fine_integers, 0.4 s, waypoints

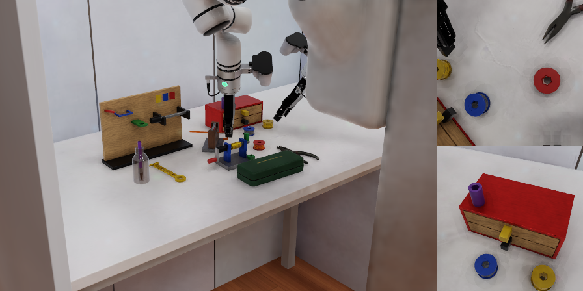R 428 -218 49, 50 18 -85, 35 -94 0, 43. L 417 -15 44, 24 -20 -95, -67 68 -31, 5. Camera -631 852 578, 72 -57 -39, -62 -78 0
42777,-21848,4861,-28831,-5194,-8293,4299,41696,-1529,4428,-11320,27455,-4225,452

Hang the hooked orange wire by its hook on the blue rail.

42769,-21845,4857,-28808,-5195,-8312,4254,39963,-3300,4450,-11243,27506,-4283,0
